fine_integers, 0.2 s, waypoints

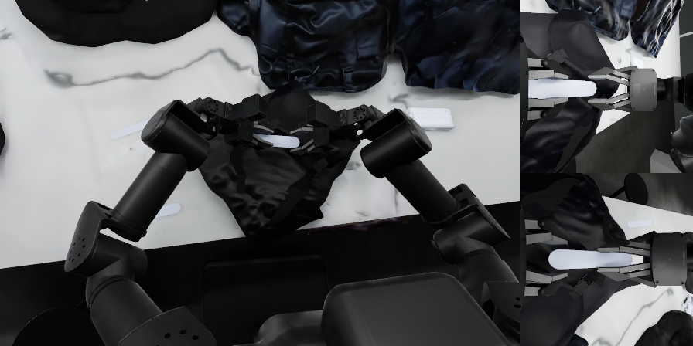R 438 -30 165, 5 61 -79, 100 -9 0, 45. L 447 52 177, -7 -76 -64, -100 8 0, 29. Camera 168 166 955, 23 -11 -97, -7 -99 10
43797,-3033,16490,-19314,-17617,-6632,4531,44733,5239,17659,16174,-17584,7529,2942

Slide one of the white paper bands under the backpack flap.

43903,-2259,16347,-19311,-17619,-6633,3910,44726,5236,17665,16159,-17593,7549,2574
